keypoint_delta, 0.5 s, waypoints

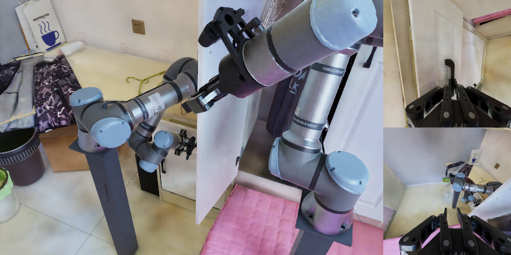R 3 346 483, -59 71 39, 55 0 84, 30. L -31 1072 1136, 29 70 66, -27 72 -64, 11. Camera 974, 0 65 76, 100 0 0

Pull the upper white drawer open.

R500500500502500504498500496 L489500476492518484506486514
